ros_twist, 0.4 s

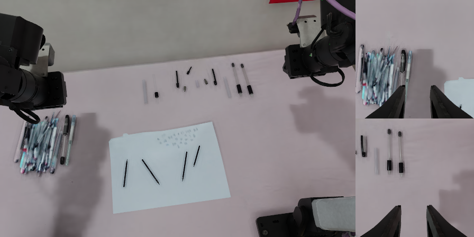R 345 -337 199, 42 -1 -91, -1 -100 1, 24. L 335 220 194, 41 0 -91, 0 -100 0, 24. Camera 2 -5 709, 43 -7 -90, -13 -99 2

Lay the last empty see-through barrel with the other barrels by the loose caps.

finished: true
